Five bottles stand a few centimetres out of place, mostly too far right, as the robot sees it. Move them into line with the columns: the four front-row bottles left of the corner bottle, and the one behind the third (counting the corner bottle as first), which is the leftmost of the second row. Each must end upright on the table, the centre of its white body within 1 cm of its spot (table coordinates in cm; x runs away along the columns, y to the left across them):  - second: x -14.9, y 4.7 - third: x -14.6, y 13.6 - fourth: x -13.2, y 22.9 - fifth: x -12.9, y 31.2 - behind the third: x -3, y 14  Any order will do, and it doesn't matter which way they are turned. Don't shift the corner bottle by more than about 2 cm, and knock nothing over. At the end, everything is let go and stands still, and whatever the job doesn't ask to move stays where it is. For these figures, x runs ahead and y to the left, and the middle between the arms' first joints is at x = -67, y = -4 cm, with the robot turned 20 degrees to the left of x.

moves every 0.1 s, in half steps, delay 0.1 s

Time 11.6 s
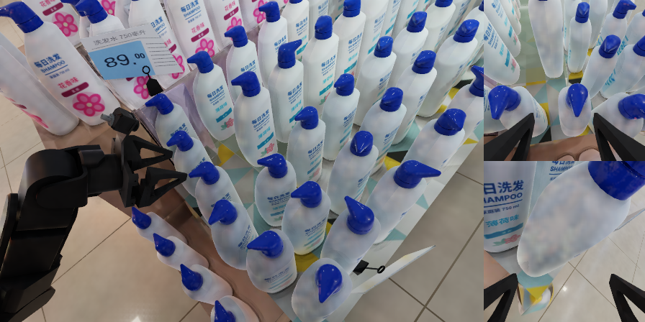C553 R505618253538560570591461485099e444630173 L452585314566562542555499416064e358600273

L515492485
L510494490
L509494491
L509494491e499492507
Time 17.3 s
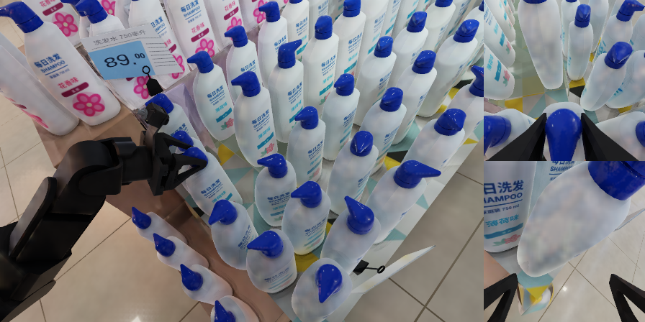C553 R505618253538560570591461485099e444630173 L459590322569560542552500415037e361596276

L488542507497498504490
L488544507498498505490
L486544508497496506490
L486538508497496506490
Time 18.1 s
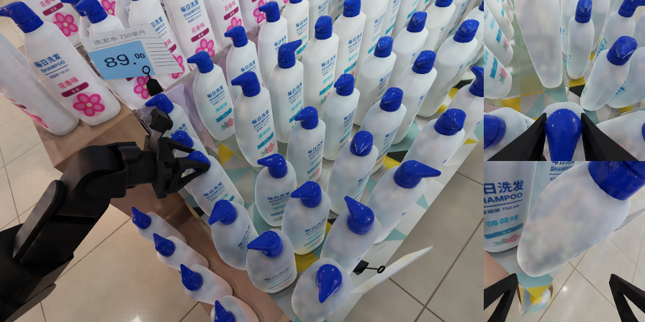C553 R505618253538560570591461485099e444630173 L459593322569559541552499415037e360597275

L488528507498498505490
L489524506498498505490
L494516501
L499506498
hold
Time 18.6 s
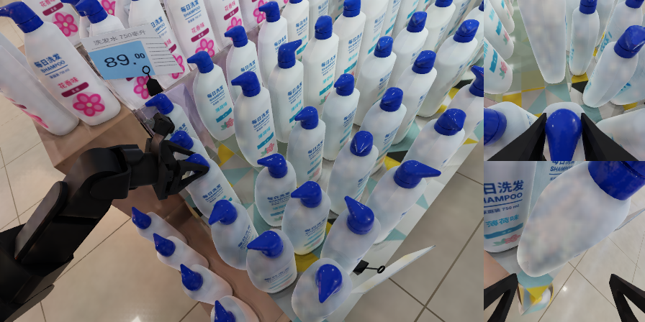C553 R505618253538560570591461485099e444630173 L458596323567561541553499415037e359598275

hold
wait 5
L500502500500500500514
L500502500498500501514
L500500500498500501513
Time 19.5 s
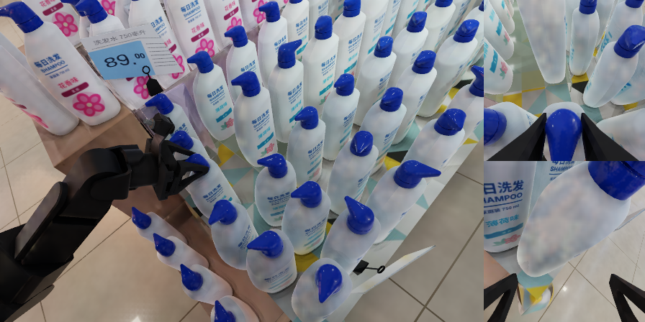C553 R505618253538560570591461485099e444630173 L458595323568560542552500415046e359598275

L497508504
L497508504
L497508504
L499504503
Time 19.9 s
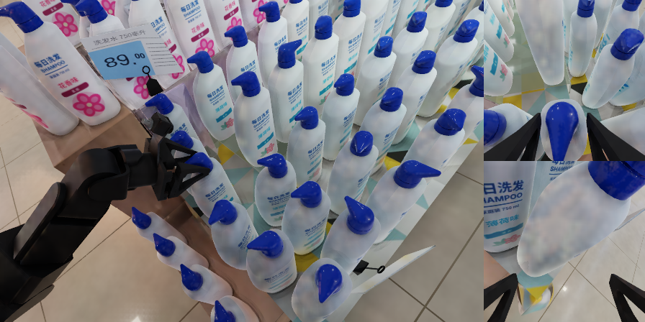C553 R505618253538560570591461485099e444630173 L458595322568560542552500415049e359598275

L483482493498500501509
L466460484500500500509
L474428468500504500512
L490420456497508504508
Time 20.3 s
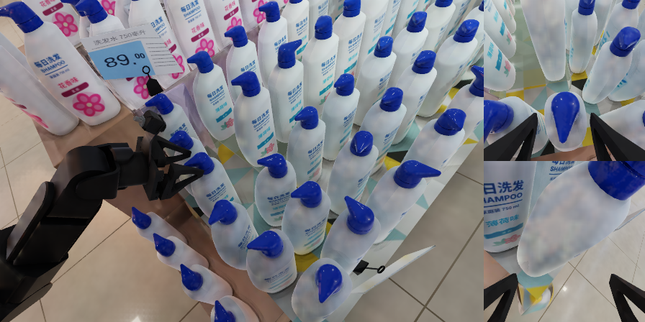C553 R505618253538560570591461485099e444630173 L453591320565565540552499415060e359596276

L536438465501510502500
L568468475501510502500
L583500476497510506500e561466517
L581516482493508508500e557462517
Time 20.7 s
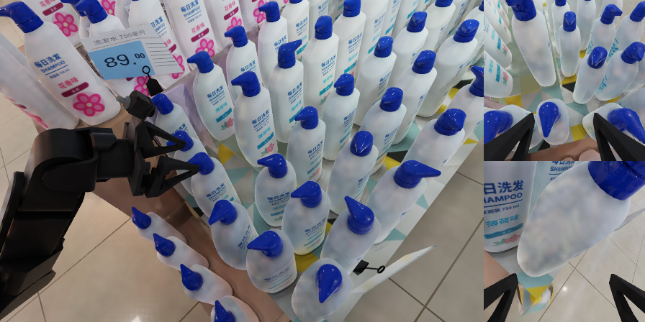C553 R505618253538560570591461485099e444630173 L463581314567565536547500412064e365591280

L573514493496506509500
L568514496495506507500
L551514489497506506500
L539514493497504506500
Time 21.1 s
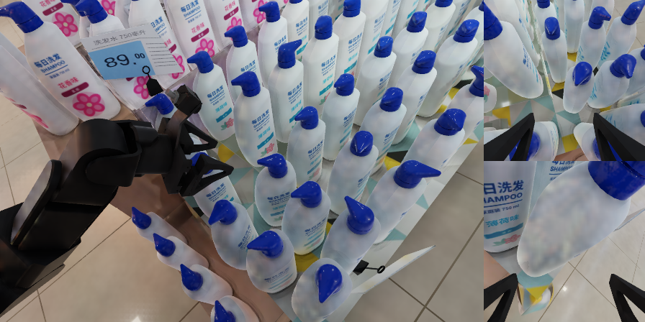C553 R505618253538560570591461485099e444630173 L475582314565569532544500410064e375584282

L536514495496502505500
L539510493497502504500e526472507
L536508487497504504500e523474508
L523508497501504506500
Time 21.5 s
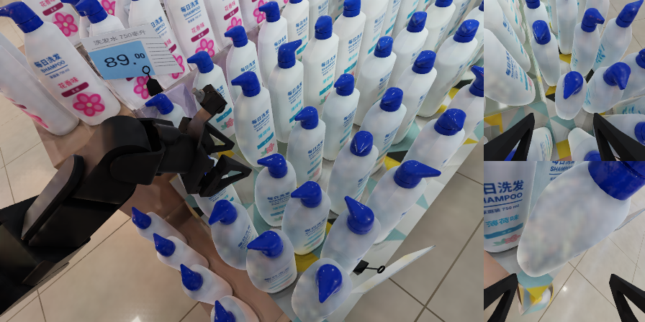C553 R505618253538560570591461485099e444630173 L481583313564571530543501410064e380581282

L520510496
L521510493
L522508491496504502500
L520506491
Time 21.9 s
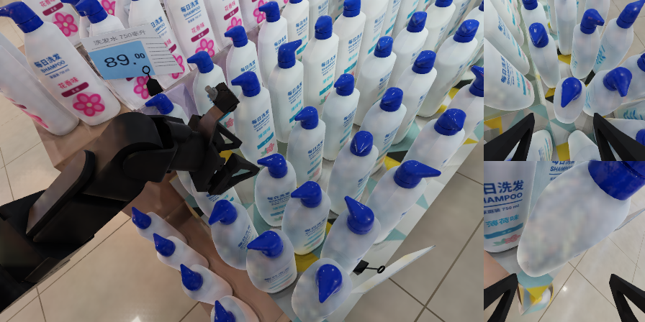C553 R505618253538560570591461485099e444630173 L484583313563572529542500409064e383579283

L520506494
L514508492e507486505
L509506491e503488505
L501504497
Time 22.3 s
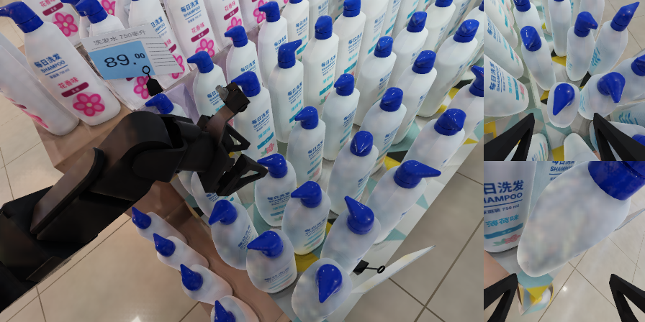C553 R505618253538560570591461485099e444630173 L487583312564572528541499409064e384577283

L498504501
L498504501
L498506501
L498504501
L498504501
L498504501
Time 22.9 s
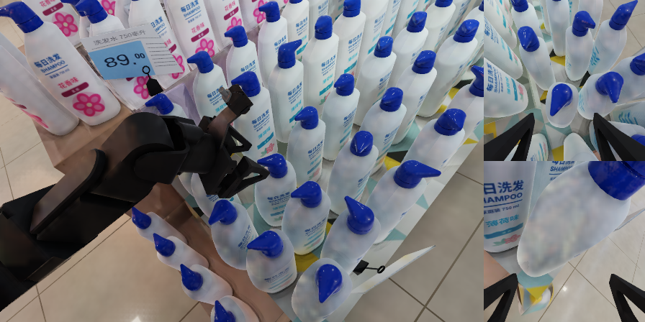C553 R505618253538560570591461485099e444630173 L487584312563572528541500409064e385577283

L498502501
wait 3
L516524509
L534548516
L530552514497500506500
L537546501
L541536505
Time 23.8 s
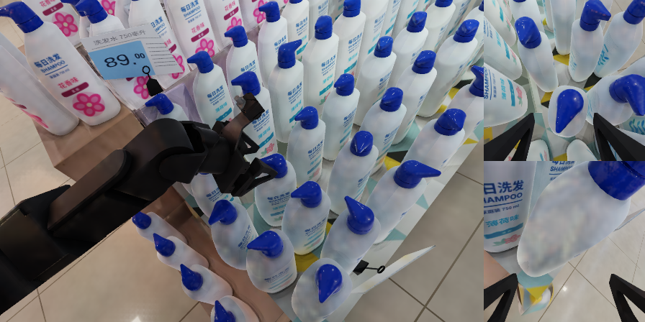C553 R505618253538560570591461485099e444630173 L492592316563572528541499409064e387576282

L529528503
L519520501
L519512501
L517506498
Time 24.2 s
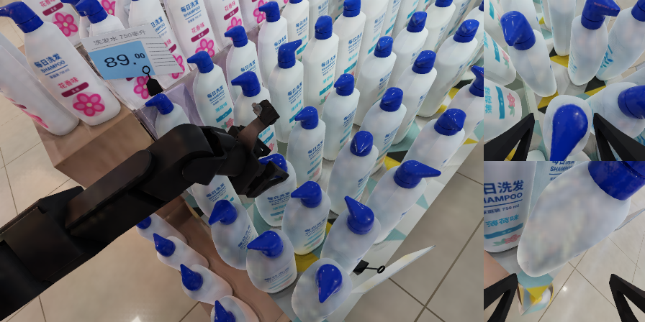C553 R505618253538560570591461485099e444630173 L495597318563573528542499409064e391576281

L514502492
L511496492502502499460
L511496492502502499460
L509496491502502499460
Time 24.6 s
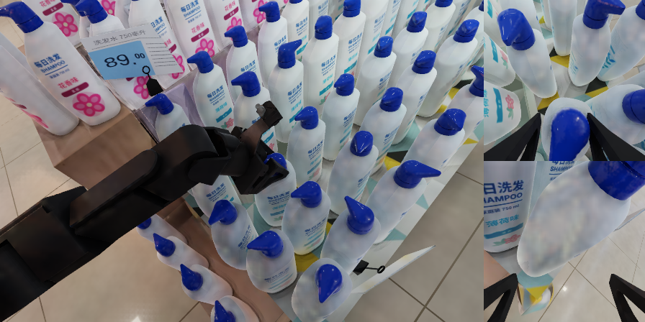C553 R505618253538560570591461485099e444630173 L496598318563573528541499409037e392575281

L506498494500500500464
L506498494500502500464
L506496494500502500464
L504484495
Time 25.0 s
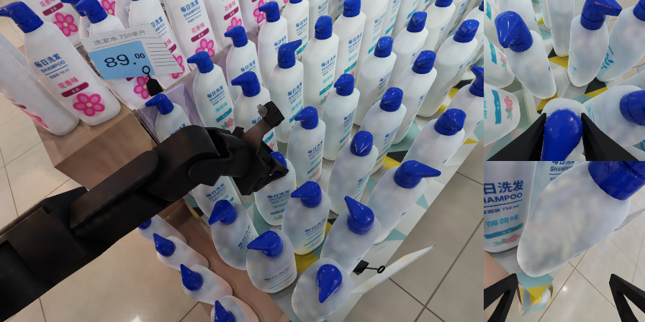C553 R505618253538560570591461485099e444630173 L496598318563573528541499409037e392575281

L504468495
L507452496
L506440499
L510442502503500494490
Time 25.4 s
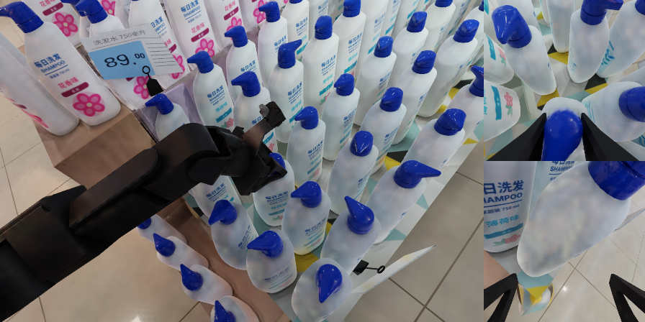C553 R505618253538560570591461485099e444630173 L495598317559576527542500409037e393574281

L513444500506502490490e499474512
L514448497506502490490e498476510
L509452500507504492490
L506452503505502493490
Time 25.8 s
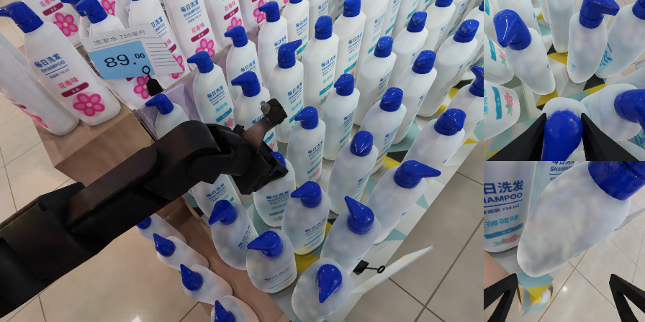C553 R505618253538560570591461485099e444630173 L496596316559576527542499409037e393572281

L506452503505502493490
L506460503505502493490
L504476503502500495490
L499494503
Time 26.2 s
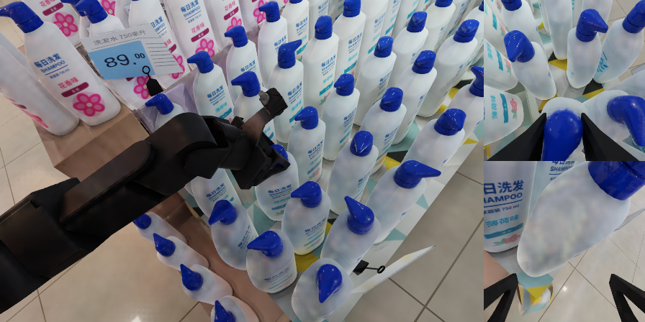C553 R505618253538560570591461485099e444630173 L497590317562573528541501409037e393571282

hold
hold
hold
hold
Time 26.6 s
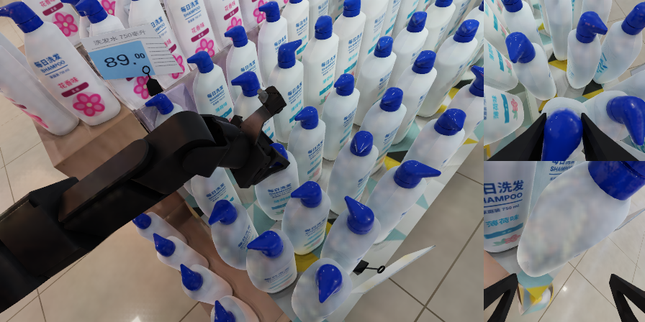C553 R505618253538560570591461485099e444630173 L497590317562573528541500409037e392571282

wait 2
L490500510
L482500521
L473504530
L472504533
L483504520
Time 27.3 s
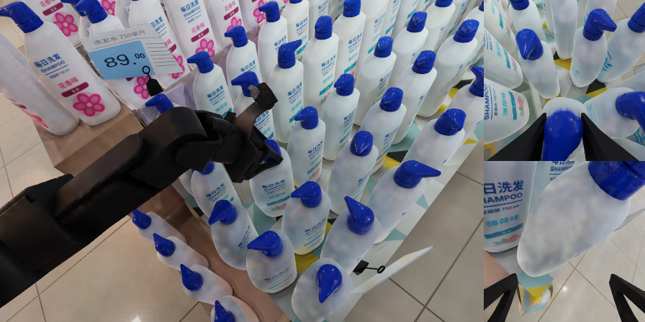C553 R505618253538560570591461485099e444630173 L493591321562573528541500409037e390571283

L494512510
L497518504
L498522501
L497528499
